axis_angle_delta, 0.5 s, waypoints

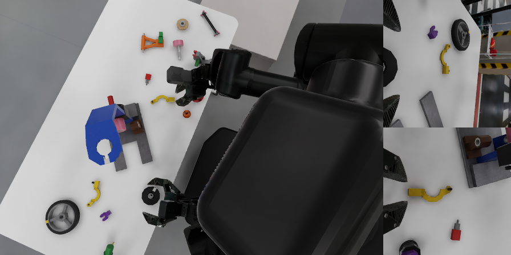R 320 -230 52, 46 20 -87, 40 -92 0, 33. L 291 176 62, 84 22 -50, 25 -97 -1, 96. Camera 161 16 958, 7 -16 -98, -93 -38 0

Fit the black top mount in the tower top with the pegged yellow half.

right position: 0.0 0.0 0.0; rotation: 0.83 0.36 -0.42 0.1; gripper: 3.3
left position: -5.7 -2.5 -1.1; rotation: -0.11 -0.06 0.99 6.0
